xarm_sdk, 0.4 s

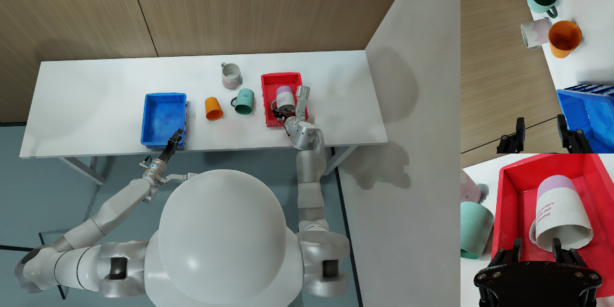R 610 -241 83, 76 13 -64, -4 -97 -25, 39. L 460 173 172, 89 -39 -25, -17 23 -96, 39. Camera -7 -14 1184, 36 -1 -93, -2 -100 0
right.set_servo_cartesian([610.4, -241.4, 83.1, -158.3, -46.9, -18.7])
right.set_gripper_position(461)
left.set_servo_cartesian([459.8, 172.8, 172.2, -104.5, 7.9, -115.6])
left.set_gripper_position(464)

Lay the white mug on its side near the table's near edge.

right.set_servo_cartesian([627.9, -237.7, 71.7, -158.3, -46.9, -18.3])
right.set_gripper_position(456)
left.set_servo_cartesian([459.8, 172.8, 172.3, -104.5, 8.0, -115.6])
left.set_gripper_position(448)
